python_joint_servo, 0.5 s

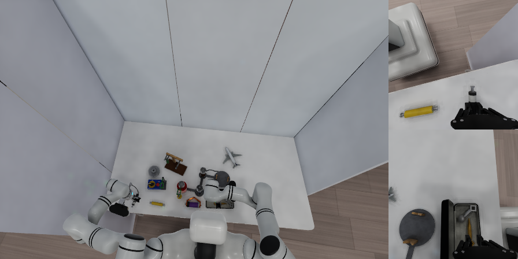R joints 57 113 -137 -85 -132 -101 -12, 232 -106 64, -1 -20 -98, -100 1 0, 19. L joints -15 -72 123 88 116 68 -6, 243 376 46, 0 1 -100, 32 95 1, 16. Camera 27 21 1349, 46 1 -89, 1 -100 -1
right.servo_j([0.996, 1.972, -2.397, -1.490, -2.303, -1.760, -0.203])
right.gripper.move(0.019)
left.servo_j([-0.254, -1.258, 2.145, 1.531, 2.024, 1.188, -0.098])
left.gripper.move(0.016)

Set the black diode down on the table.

right.servo_j([1.023, 1.948, -2.433, -1.491, -2.259, -1.727, -0.172])
right.gripper.move(0.018)
left.servo_j([-0.258, -1.305, 2.172, 1.457, 2.048, 1.142, -0.043])
left.gripper.move(0.000)
